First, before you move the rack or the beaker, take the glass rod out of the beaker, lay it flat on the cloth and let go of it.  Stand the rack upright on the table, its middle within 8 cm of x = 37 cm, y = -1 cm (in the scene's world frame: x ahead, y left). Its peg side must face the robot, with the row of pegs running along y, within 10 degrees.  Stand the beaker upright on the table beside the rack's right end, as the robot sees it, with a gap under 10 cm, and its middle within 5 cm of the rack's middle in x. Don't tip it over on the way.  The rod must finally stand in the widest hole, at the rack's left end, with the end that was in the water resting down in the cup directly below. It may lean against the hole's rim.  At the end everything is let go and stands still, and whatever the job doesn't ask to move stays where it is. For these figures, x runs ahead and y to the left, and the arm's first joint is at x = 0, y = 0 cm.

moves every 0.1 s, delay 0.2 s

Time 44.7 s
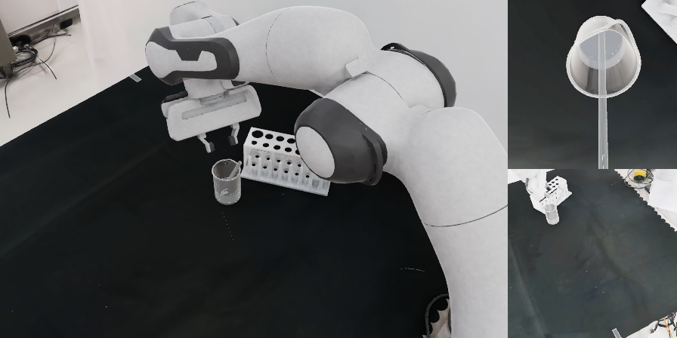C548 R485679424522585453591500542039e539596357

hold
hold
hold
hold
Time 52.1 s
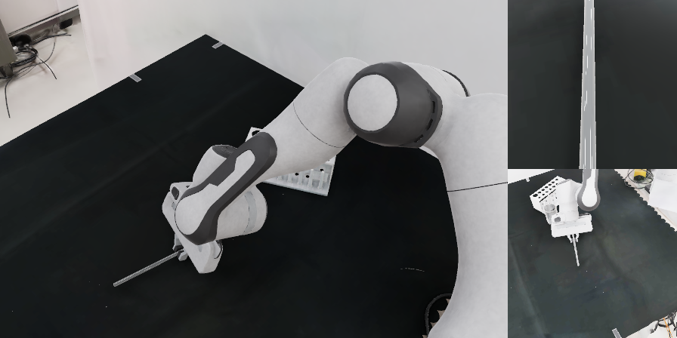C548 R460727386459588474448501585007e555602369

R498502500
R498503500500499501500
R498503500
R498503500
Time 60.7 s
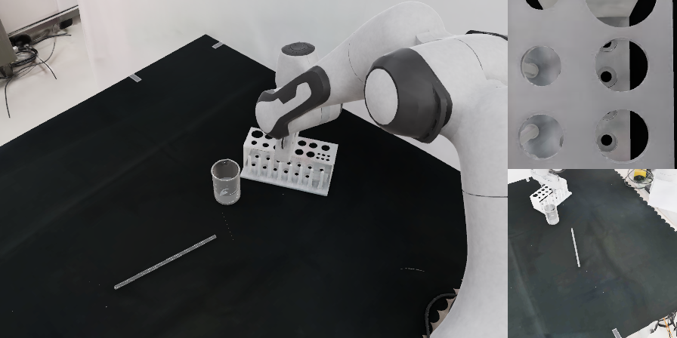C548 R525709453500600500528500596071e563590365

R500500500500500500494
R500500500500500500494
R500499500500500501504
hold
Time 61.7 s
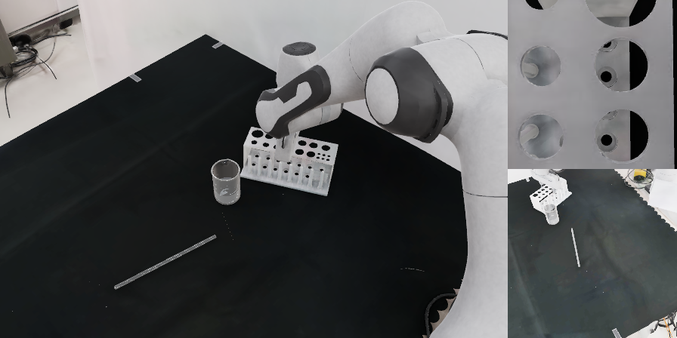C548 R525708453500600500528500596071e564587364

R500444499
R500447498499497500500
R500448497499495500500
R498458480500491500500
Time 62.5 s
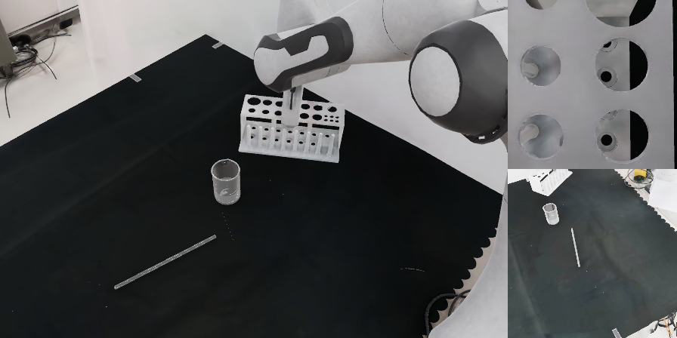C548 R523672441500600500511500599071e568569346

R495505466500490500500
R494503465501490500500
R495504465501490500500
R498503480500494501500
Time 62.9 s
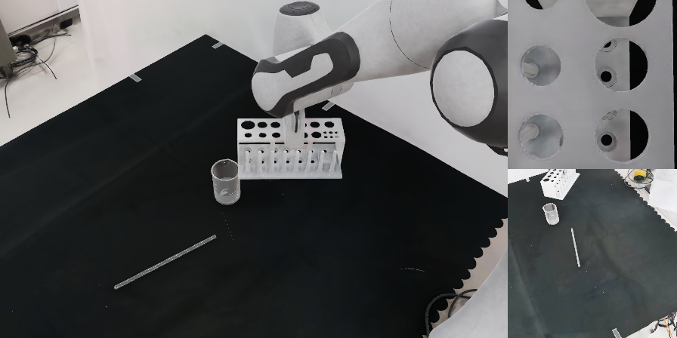C548 R521675427501600499495501600071e569563338

R498502480500494501500
R497503475500491500500
R494506463500490500500
R496502477501494500500
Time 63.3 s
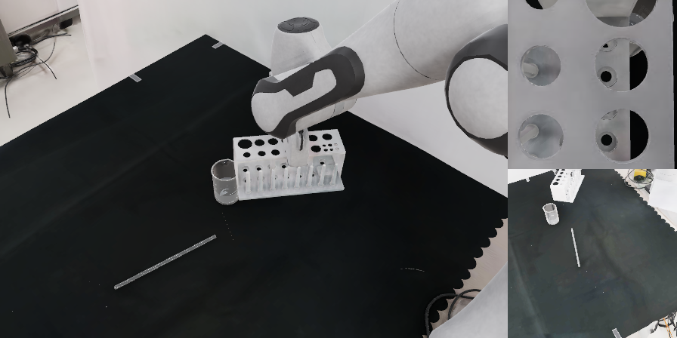C548 R520677417500600499483501599071e570561332

R497501482501494501500
R497503476500491500500
R494506462500490500500
R494504462500490500500
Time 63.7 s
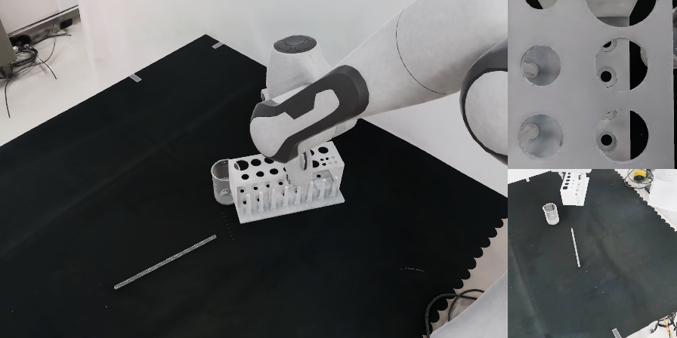C548 R518679406501600499471501596071e570558326

R495504467500490501500
R495505467500490501500
R496503480501494501500
R496504479500494500500
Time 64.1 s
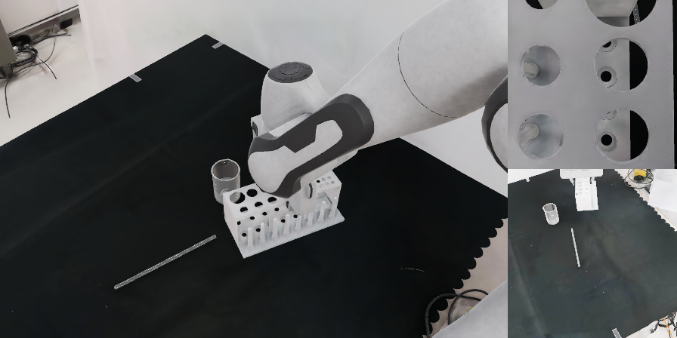C548 R515681391500600499457501590071e570556319

R496508477500491500500
R494512466500489500500
R495518470501490501500
R497524478500490501500
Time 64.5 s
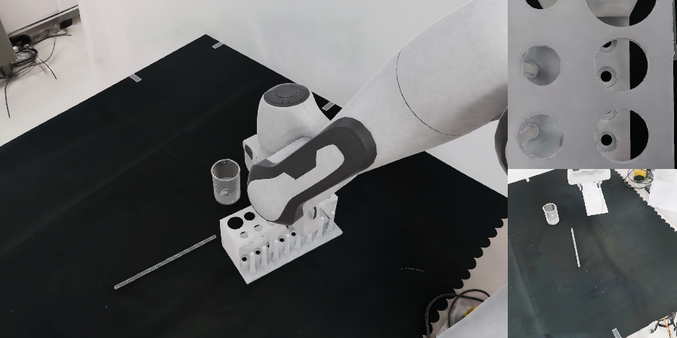C548 R513685380501600500446501584071e570556317

R496529483500490501500
R496530488500491500500
R497526493501493500500
R499523498500495500500
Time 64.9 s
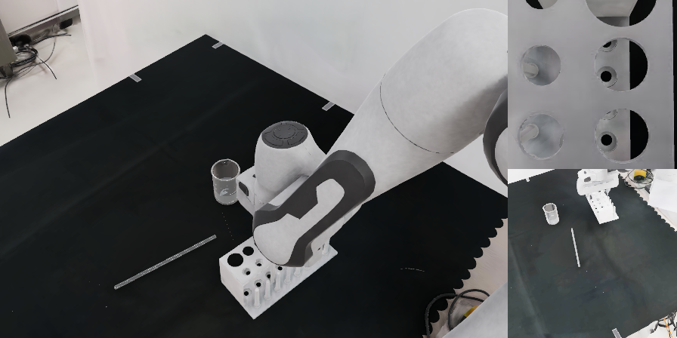C548 R512695371500600499434500575071e567557320

R499519499500496500500
R498510500
R497508501501498500500
R498508501
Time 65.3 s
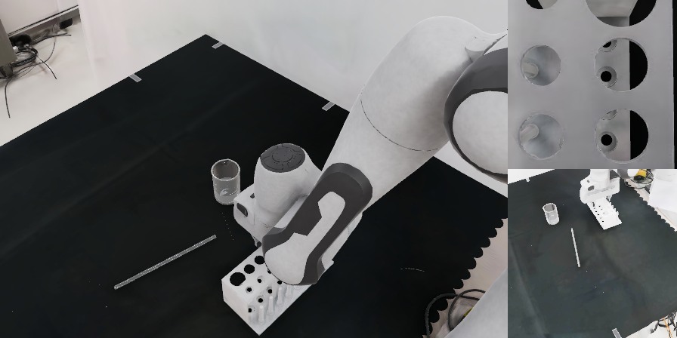C548 R512703370500600499430501571071e564560328

R499511501500498500500
R499509502
R499506503
R499506502501499500500
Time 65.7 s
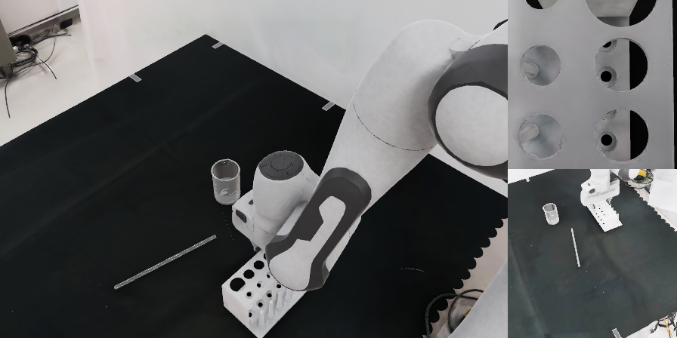C548 R512707369500600499427501569071e562562331

R499507501
R499506501
R499503502500499500514
R498501502500499500508
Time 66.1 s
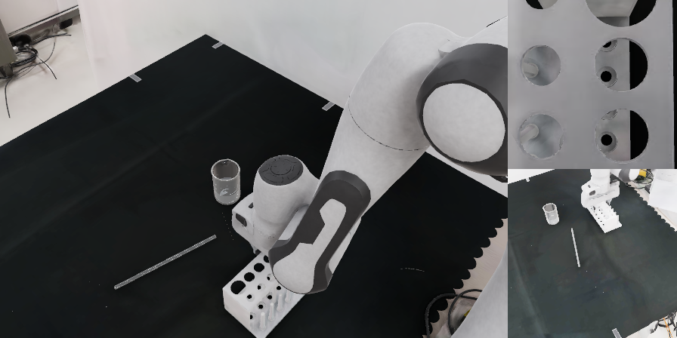C548 R512709369500600500427500568071e561563333

R499501502500500500507
hold
hold
hold
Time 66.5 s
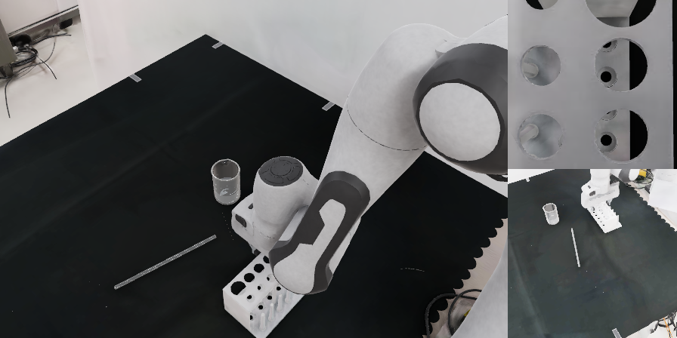C548 R512709370500600500426500568076e560563333

hold
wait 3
R500486500
R500473500
R494463517500498500500
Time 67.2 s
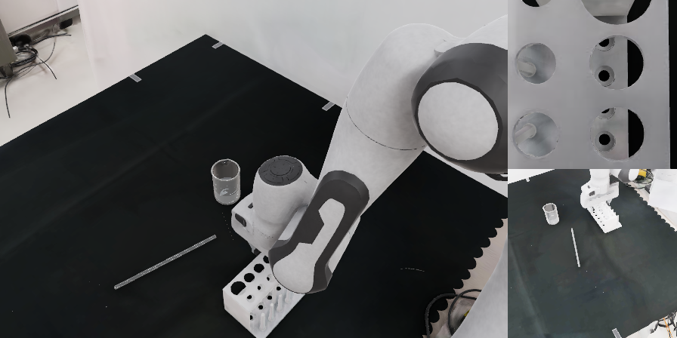C548 R512708370500600500427500568076e562562332

R487466532500496500500
R484481539499497500500
R486491535498497499500
R487496529499497500500
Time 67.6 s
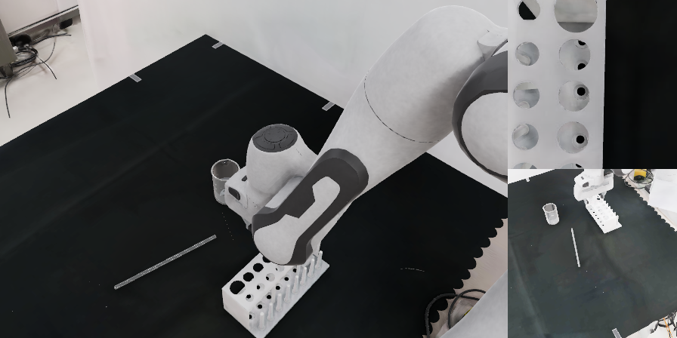C548 R508695381500600501424499565076e565560327

R491496521
R491496522500498500500
R489496525
R485494535500497500500
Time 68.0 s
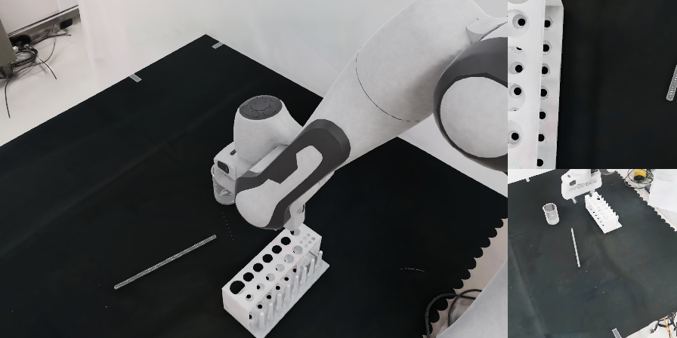C548 R504693391500600500422500563076e564562333

R491497523
R491498520
R489496525499498500500
R485494536499497500500
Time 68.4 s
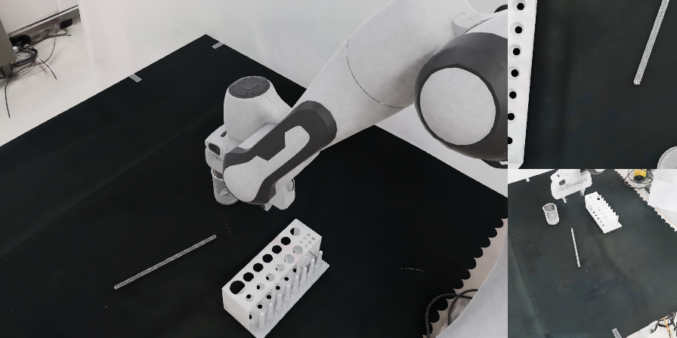C548 R499692401500600500421500561076e562566339

R491497524
R491497520500498500500
R489495524500497500500
R486494532
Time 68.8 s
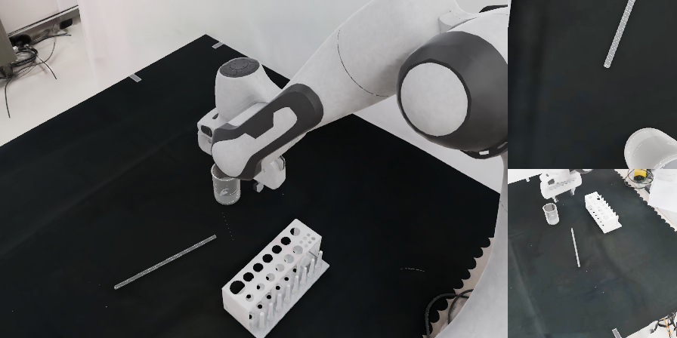C548 R495690412500600500419500558076e560570345

R490498523499498499500
R492498516
R492496514500498500500
R492496517
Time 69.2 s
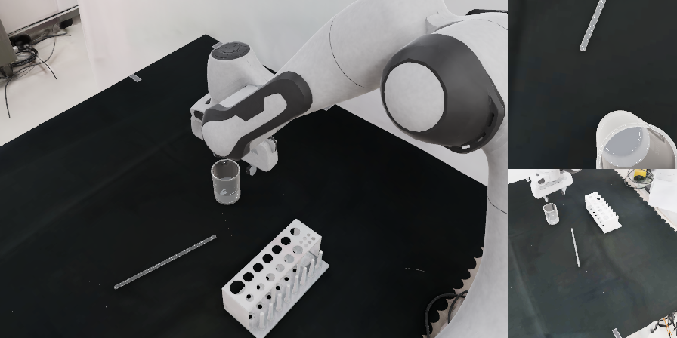C548 R491689422500600500417501556076e559574350

R494499513
R495499509
R496498507500499500500
R497498507
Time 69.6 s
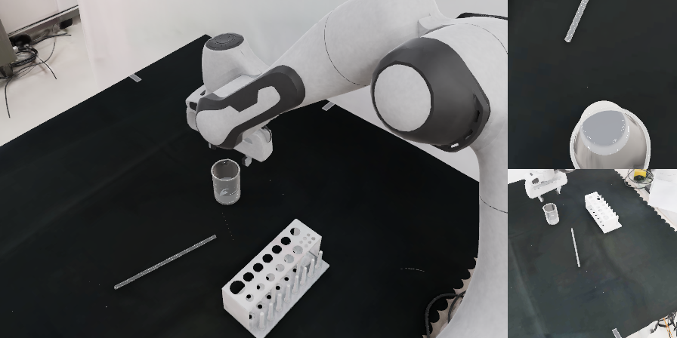C548 R488688428500600500417500556076e558577352

R496498506
R496498506500498500500
R496498506
R498499504
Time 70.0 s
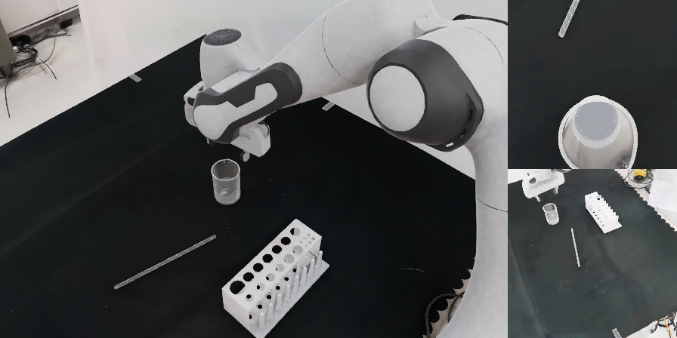C548 R487687431500600500416500554076e557578353

R499500502
hold
hold
hold
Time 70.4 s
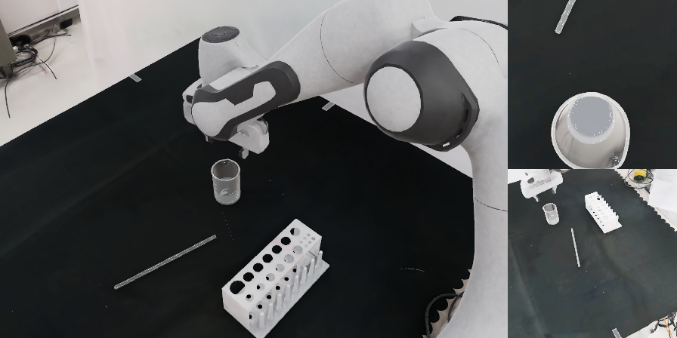C548 R487687432500600500416500554076e556580355

hold
R498514496
R496529493
R496526494
R498522498
R501517501
R500523499
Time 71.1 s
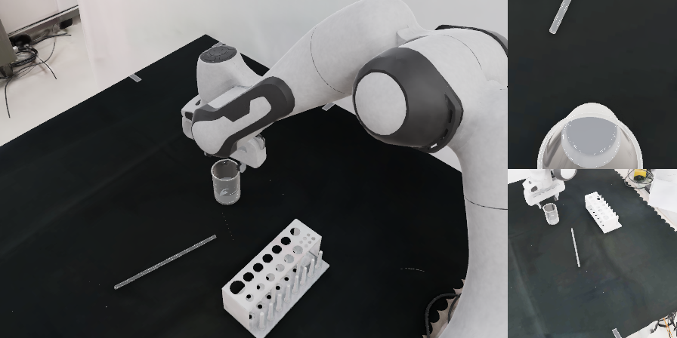C548 R485697430500600500416500554076e554584357

R498520499
R499511501
R500508501
R500511500
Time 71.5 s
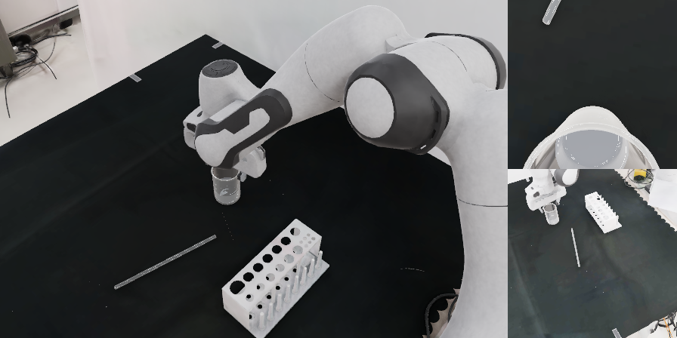C548 R485704430500600500416500554076e553587359

R499511500
R499507501
R499503501
R499505501
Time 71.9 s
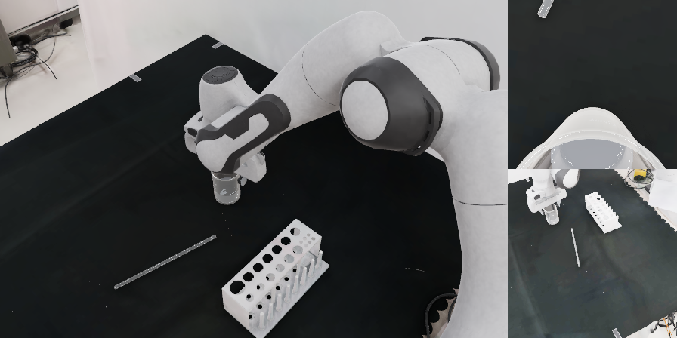C548 R486708430500600500416500554076e552589360

R499506500
R500508500
R500504500500500500495
R499500501500500500495
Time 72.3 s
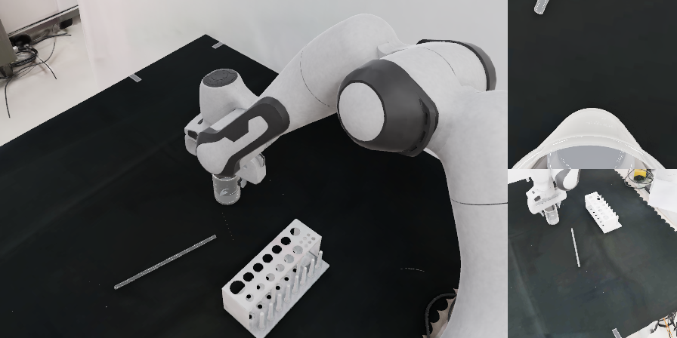C548 R486711430500600500416501554076e552590361

R499499501500500500495
R500500500500500500493
R500500499500500500493
R500500500500500500493
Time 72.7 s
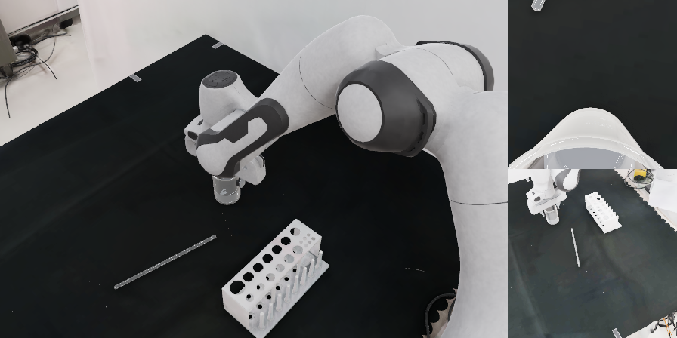C548 R486711430501600499416501554066e551590361

R500500500500500500493
R500500500500501500495
R500500500500501500506
hold
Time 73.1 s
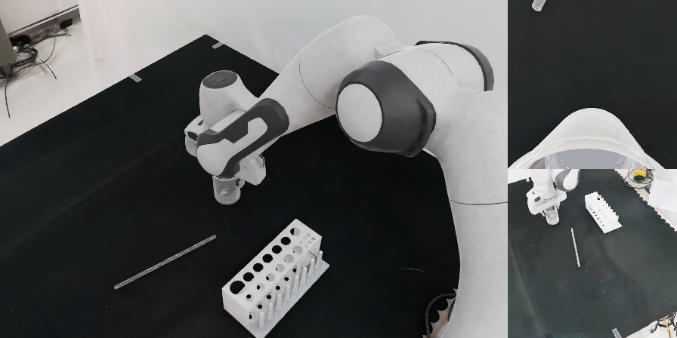C548 R486711430501600499416501554065e551590361

hold
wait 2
R506486497500502500500
R512473494500503500500
R524471489500505500500
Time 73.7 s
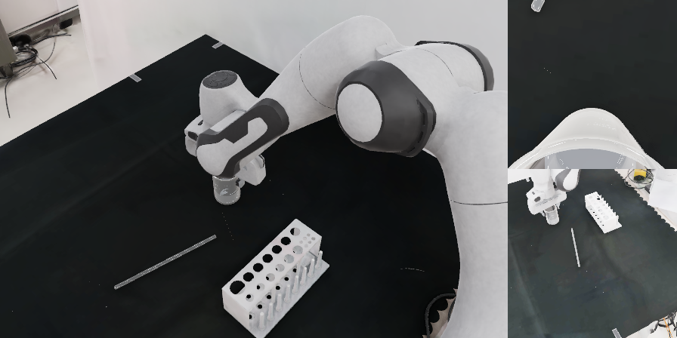C548 R486710430501600500416501555065e553588360

R531481485500506501500
R532493484500506501500
R531496484500506501500
R531495484500506500500
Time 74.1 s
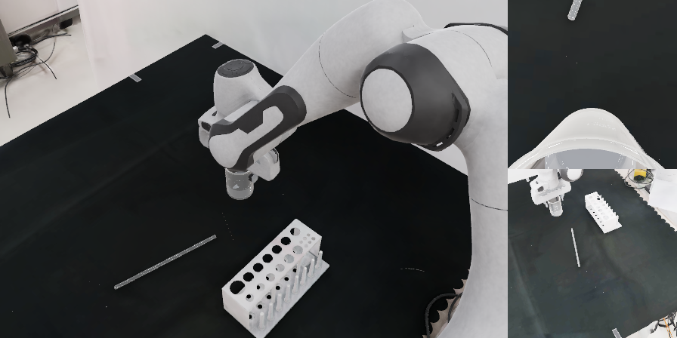C548 R497702425500600500421500561065e558579354

R532498484500506500500
R533500485500506500500
R532498485500506501500
R532497485500506501500
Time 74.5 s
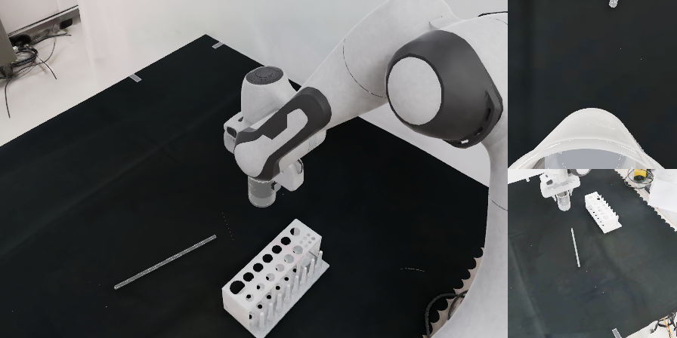C548 R510702419501600499427501568065e563573350

R533498484500506500500
R533499485500506500500
R531499485501506500500
R532499485501506501500
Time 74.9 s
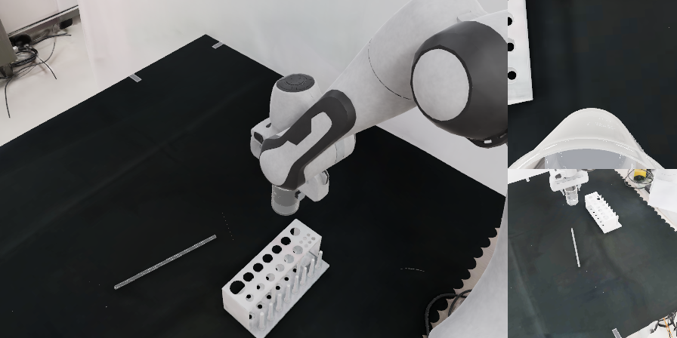C548 R524701413501600499434501575065e568568345

R533500484500506501500
R532500485500505500500
R528505487500505500500
R521508490501504500500
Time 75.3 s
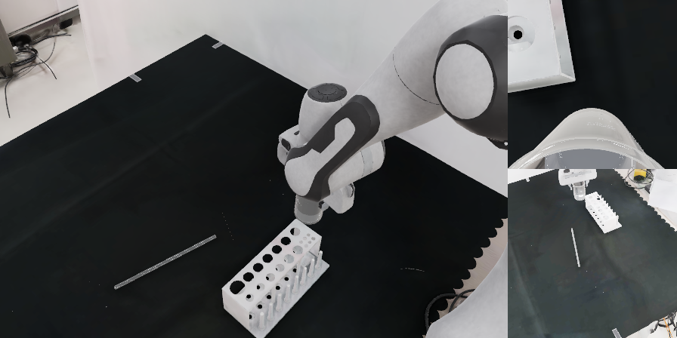C548 R537702408500600499440501580065e572565341

R518510492501503500500
R515507494500502500500
R509504496
R504505499500501500500
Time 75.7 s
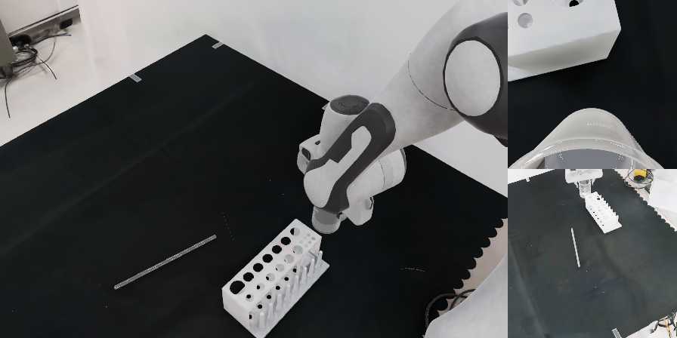C548 R545705404501600500444501583065e573564341

R502507499
R503509499
R503507499501501500500
R502505499
